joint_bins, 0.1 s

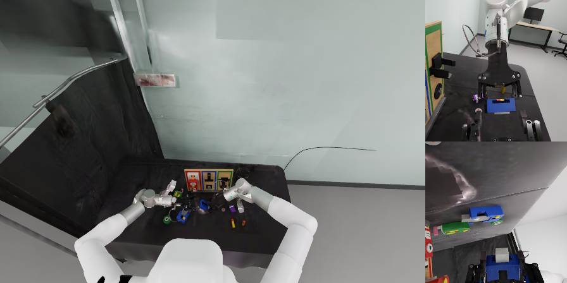R joints 88 34 -112 -74 -112 -10 -55, 423 -10 141, -20 75 -64, -97 -7 22, 46. L joints -50 47 72 -76 -62 -5 -57, 425 51 166, 5 -99 -16, -98 -8 20, 59. Camera -41 -64 1186, 67 5 -74, 8 -100 1

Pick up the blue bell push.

128 128 128 128 128 128 128 116 128 127 128 128 128 128 129 218
